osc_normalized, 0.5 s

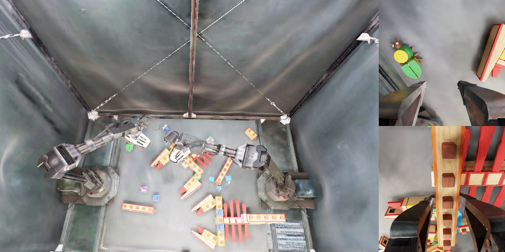R 132 16 104, -7 -8 -99, 70 -71 0, 31. L 193 272 114, -1 0 -100, -47 -88 0, 46. Camera -220 17 1235, 43 -1 -90, 2 -100 2

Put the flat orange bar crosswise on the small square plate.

[-0.006, 0.000, -0.028, 0.000, 0.000, 0.000, 1.00, -0.003, 0.004, -0.002, 0.000, 0.000, 0.000, -0.37]
